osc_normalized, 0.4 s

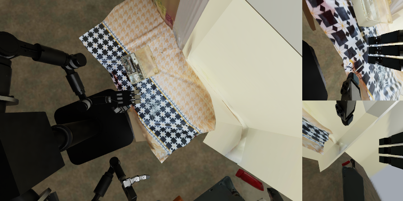R 344 -468 196, 92 0 -39, -1 100 -3, 114, tips -112 -40 144, -161 -174 131, -136 -196 131, -109 -214 123. L 406 46 16, 13 -4 -99, 93 36 11, 59, tips -113 58 136, -121 127 134, -95 146 134, -70 164 129. Camera 519 -35 1200, 2 4 -100, 93 -37 0

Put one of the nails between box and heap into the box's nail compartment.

[0.000, 0.000, 0.000, 0.000, 0.000, 0.000, -1.00, 0.000, 0.000, 0.000, 0.000, 0.000, 0.000, 0.000, 0.000, 0.000, 0.000, 0.000, 0.000, 0.000, 0.001, -0.026, 0.000, 0.000, 0.000, -0.03, 0.000, 0.000, 0.000, 0.000, 0.000, 0.000, 0.000, 0.000, 0.000, 0.000, 0.000, 0.000]
